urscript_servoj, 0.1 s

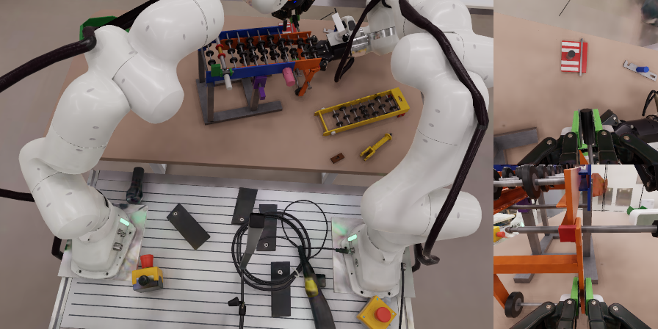R joints -1 36 1 -104 71 86 -141, 540 -150 65, -28 95 -13, 96 28 -1, 6. L joints -51 38 15 -69 -7 128 -56, 628 -130 154, 29 -19 -94, 26 -93 27, 14. Camera -258 -27 1010, 40 1 -92, 6 -100 1
servoj([-0.0140, 0.6216, 0.0175, -1.8122, 1.2462, 1.5062, -2.4690]) # right
rq_move(237) # right
servoj([-0.8913, 0.6691, 0.2701, -1.2036, -0.1178, 2.2400, -0.9726]) # left
rq_move(213) # left

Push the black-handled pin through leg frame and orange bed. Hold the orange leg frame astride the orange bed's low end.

rq_move(254) # right
servoj([-0.9219, 0.6773, 0.2830, -1.1733, -0.0829, 2.1693, -1.0145]) # left
rq_move(254) # left
